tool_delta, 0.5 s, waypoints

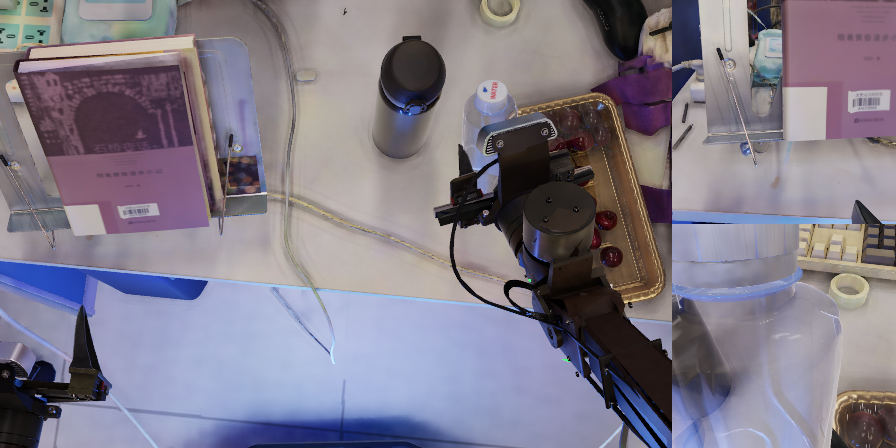R 164 944 271, -26 50 83, 96 4 28, 55. L -298 906 86, 8 24 97, 100 -4 -7, 88. Camera 1031, 0 98 19, 100 0 0

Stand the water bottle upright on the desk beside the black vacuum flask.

R523498511507542495490
